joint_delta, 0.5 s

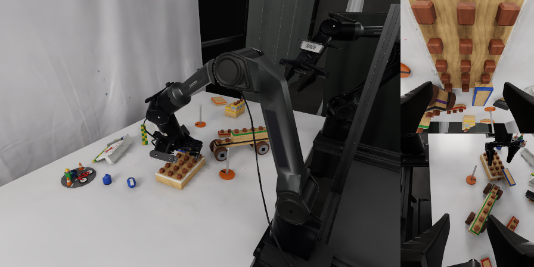R joints 27 54 -47 38 61 -67, 142 -96 262, 20 68 -70, 98 -18 11, 49. L joints 1 116 -72 -38 55 -74, 381 188 68, 7 -49 -87, 99 13 1, 98. Camera -47 715 497, 50 -73 -47, -83 -56 0

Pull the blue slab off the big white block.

R500500500500500500501 L494507508493488510501
